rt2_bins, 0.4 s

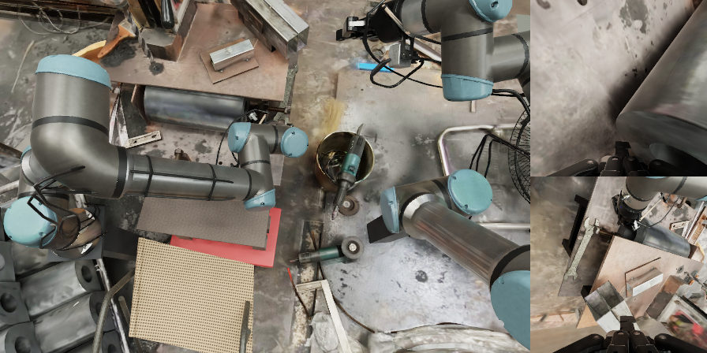R 338 -233 412, 43 54 -72, -22 84 50, 0. L 316 -9 30, 56 36 -75, 62 42 66, 0. Camera -186 -29 1035, 31 -1 -95, -7 -100 -1

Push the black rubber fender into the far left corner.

0 128 128 128 128 128 128 255 132 134 127 132 128 128 255
